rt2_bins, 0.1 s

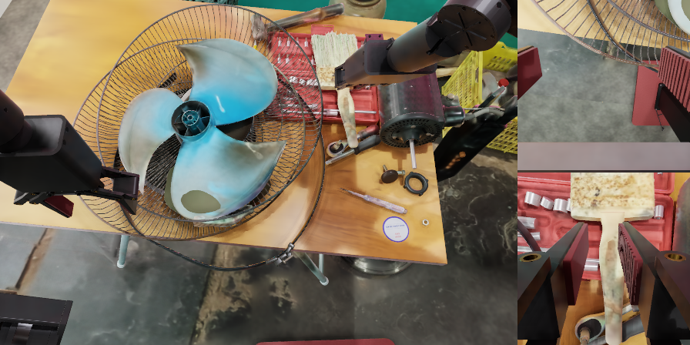R 628 49 102, 49 1 -87, 3 -100 0, 24. L 374 463 132, -1 -2 -100, 2 -100 2, 86. Camera 204 249 643, 41 -4 -91, -3 -100 3

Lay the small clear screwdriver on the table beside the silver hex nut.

0 128 129 132 128 128 128 181 128 128 128 128 128 128 0
